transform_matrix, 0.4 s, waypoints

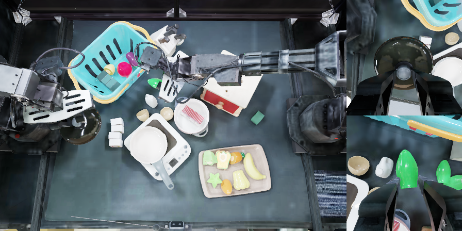R 116 49 98, 20 45 -87, 92 -39 2, 25. L -34 263 198, 0 0 -100, 26 -97 0, 23. Camera -187 16 799, 27 -1 -96, 0 -100 1
right matrix: 0.328 0.922 0.203 0.116 0.807 -0.386 0.447 0.049 0.491 0.017 -0.871 0.098; gripper: 0.025
left matrix: 0.966 0.258 0.002 -0.034 0.258 -0.966 -0.004 0.263 0.001 0.004 -1.000 0.198; gripper: 0.023

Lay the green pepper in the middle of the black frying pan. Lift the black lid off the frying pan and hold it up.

right matrix: 0.316 0.928 0.196 0.113 0.794 -0.372 0.481 0.050 0.519 0.004 -0.855 0.113; gripper: 0.009
left matrix: 0.967 0.255 0.004 -0.034 0.255 -0.967 -0.006 0.263 0.002 0.007 -1.000 0.198; gripper: 0.009
